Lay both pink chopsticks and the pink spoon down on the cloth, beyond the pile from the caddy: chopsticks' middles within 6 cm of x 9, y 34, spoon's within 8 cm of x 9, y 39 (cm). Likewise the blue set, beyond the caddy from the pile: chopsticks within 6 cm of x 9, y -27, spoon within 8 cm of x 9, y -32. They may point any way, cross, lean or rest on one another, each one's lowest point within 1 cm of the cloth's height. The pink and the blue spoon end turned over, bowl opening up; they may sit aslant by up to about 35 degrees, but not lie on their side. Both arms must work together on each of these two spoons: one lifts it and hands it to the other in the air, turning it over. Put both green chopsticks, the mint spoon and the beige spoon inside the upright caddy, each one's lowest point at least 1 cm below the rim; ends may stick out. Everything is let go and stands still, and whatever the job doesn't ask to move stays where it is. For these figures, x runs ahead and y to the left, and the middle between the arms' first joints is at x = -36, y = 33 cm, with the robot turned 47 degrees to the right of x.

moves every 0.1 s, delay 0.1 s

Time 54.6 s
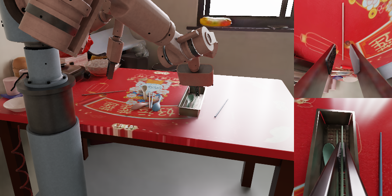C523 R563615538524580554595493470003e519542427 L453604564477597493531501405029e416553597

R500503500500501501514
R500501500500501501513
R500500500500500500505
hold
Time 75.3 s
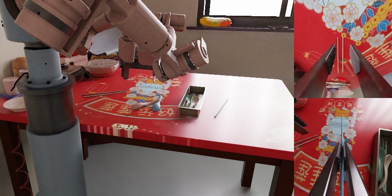C523 R514592541501578563600505492004e516551423 L473604565491600499535502407029e424554589

R602520501503517498497e508496497
R610526490502519497497e509494497
R609530478501519496497e510494496
R600534467500517496497e510494495
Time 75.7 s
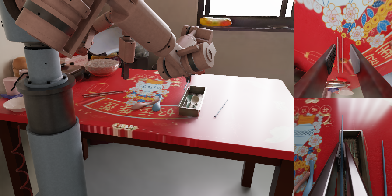C523 R557601541521575563595501468004e519549422 L473604565491600499535502407029e424554589

R586535461499515497497e510495495
R568532460498512497497e508495496
R547525467498509498497e506496497
R527516480498505499497e503497499
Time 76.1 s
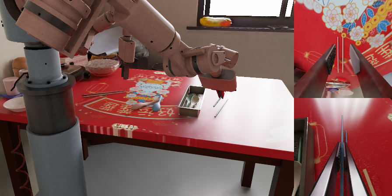C523 R590615526536574556586496450004e523547420 L473604565491600499535502407029e424554589

R510506492e501498501
hold
hold
hold
